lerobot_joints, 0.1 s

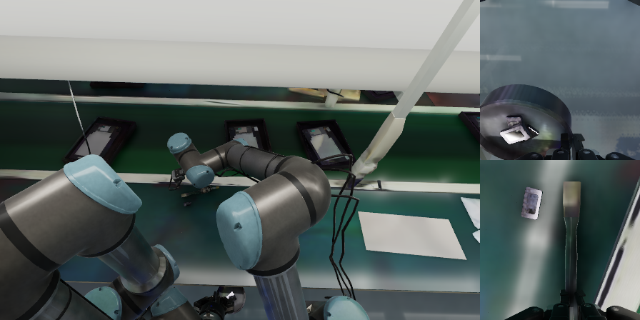R joints 123 -58 93 -121 -103 108, 483 98 29, 6 -23 -97, 96 27 0, 9. L joints -42 -90 159 -136 -64 -139, 92 35 -38, 56 -2 -82, -1 100 -3, 6. Camera -84 -26 935, 62 0 -78, 2 -100 2
{"right_j1.pos": 123.3, "right_j2.pos": -58.0, "right_j3.pos": 93.1, "right_j4.pos": -120.7, "right_j5.pos": -103.1, "right_j6.pos": 108.3, "right_grip.pos": 10, "left_j1.pos": -42.3, "left_j2.pos": -89.5, "left_j3.pos": 158.7, "left_j4.pos": -135.6, "left_j5.pos": -64.2, "left_j6.pos": -138.5, "left_grip.pos": 7}

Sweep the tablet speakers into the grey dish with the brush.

{"right_j1.pos": 123.3, "right_j2.pos": -57.8, "right_j3.pos": 93.1, "right_j4.pos": -120.8, "right_j5.pos": -103.1, "right_j6.pos": 108.2, "right_grip.pos": 0, "left_j1.pos": -42.3, "left_j2.pos": -89.5, "left_j3.pos": 158.7, "left_j4.pos": -135.6, "left_j5.pos": -64.2, "left_j6.pos": -138.5, "left_grip.pos": 0}
